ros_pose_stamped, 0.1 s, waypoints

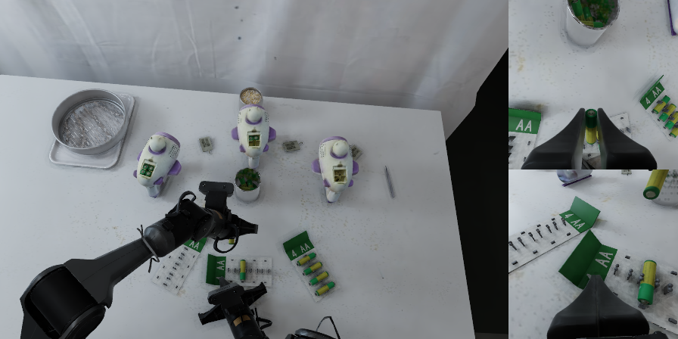R 209 51 12, 72 43 -54, 52 -86 1, 0. L 323 42 103, 29 -28 -92, -11 -96 26, 12. Camera 14 -20 1003, 46 2 -89, 9 -100 2
right_pose: {position: {x: 0.2085, y: 0.0512, z: 0.0116}, orientation: {x: -0.845, y: -0.237, z: -0.462, w: 0.127}}
right_gripper: {position: 0.0000}
left_pose: {position: {x: 0.3230, y: 0.0422, z: 0.1030}, orientation: {x: 0.978, y: -0.033, z: 0.152, w: 0.136}}
left_gripper: {position: 0.0123}

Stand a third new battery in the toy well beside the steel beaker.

right_pose: {position: {x: 0.2064, y: 0.0479, z: 0.0066}, orientation: {x: -0.852, y: -0.244, z: -0.448, w: 0.117}}
left_pose: {position: {x: 0.3554, y: 0.0476, z: 0.1293}, orientation: {x: 0.948, y: -0.082, z: 0.267, w: 0.154}}
left_gripper: {position: 0.0000}
